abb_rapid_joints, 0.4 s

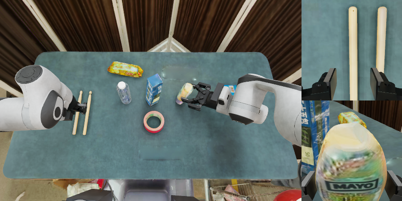R joints -41 32 27 -127 82 124 163, 570 -192 105, 40 86 -33, 90 -43 -2, 72. L joints -7 -1 14 -149 1 148 138, 432 303 123, 0 0 -100, -6 100 0, 38. Camera 220 -35 847, 37 2 -93, 7 -100 1
T_ROB_R: MoveAbsJ [-40.8,32.0,27.1,-126.6,82.5,123.5,163.1], vmax, fine, tool0;
T_ROB_R: g_MoveTo 72.0;
T_ROB_L: MoveAbsJ [-7.2,-1.4,14.3,-149.4,0.5,147.9,138.0], vmax, fine, tool0;
T_ROB_L: g_MoveTo 38.2;

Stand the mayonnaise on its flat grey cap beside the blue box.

T_ROB_R: MoveAbsJ [-40.4,33.1,27.0,-126.0,83.1,122.7,163.0], vmax, fine, tool0;
T_ROB_R: g_MoveTo 32.6;
